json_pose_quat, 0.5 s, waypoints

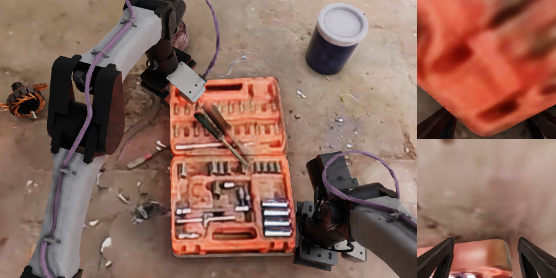R 183 -155 21, -1 18 -98, -100 2 1, 61. L 495 149 17, 2 -13 -99, -87 48 -8, 61. Camera -17 -6 792, 45 7 -89, 14 -99 0
{"right": {"position": [0.183, -0.155, 0.021], "rotation": [0.059, -0.698, 0.711, 0.067], "gripper": 0.061}, "left": {"position": [0.495, 0.149, 0.017], "rotation": [0.024, 0.507, -0.860, 0.059], "gripper": 0.061}}

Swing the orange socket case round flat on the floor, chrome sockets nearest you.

{"right": {"position": [0.159, -0.126, 0.028], "rotation": [0.079, -0.769, 0.627, 0.090], "gripper": 0.060}, "left": {"position": [0.500, 0.094, 0.005], "rotation": [-0.053, 0.420, -0.906, -0.003], "gripper": 0.060}}
